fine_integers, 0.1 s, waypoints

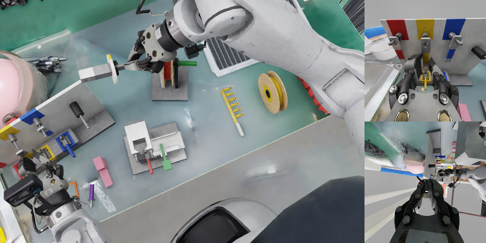R 520 -94 271, 32 64 -70, -93 33 -13, 7. L 532 219 154, 100 -5 0, -5 -100 1, 14. Camera 224 2 891, 20 -16 -97, -62 -78 0
51952,-9381,27111,-14314,19169,4453,740,53164,21889,15429,21926,-482,21943,1359

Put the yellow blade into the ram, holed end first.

51970,-9431,27135,-14333,19187,4463,0,52770,21975,15452,21931,-503,21994,0
